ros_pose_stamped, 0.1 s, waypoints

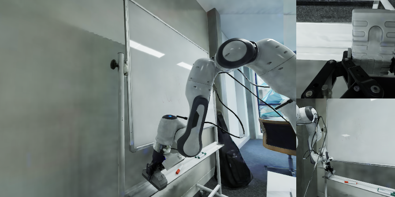R 589 184 80, 36 -2 -93, 4 100 -1, 58. Camera 118 689 439, 70 -71 8, -71 -70 -3
pose: {position: {x: 0.5887, y: 0.1843, z: 0.0802}, orientation: {x: 0.017, y: 0.983, z: -0.007, w: 0.182}}
gripper: {position: 0.0580}

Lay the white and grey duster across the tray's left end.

pose: {position: {x: 0.5916, y: 0.1843, z: 0.0562}, orientation: {x: 0.034, y: 0.983, z: -0.011, w: 0.183}}
gripper: {position: 0.0179}
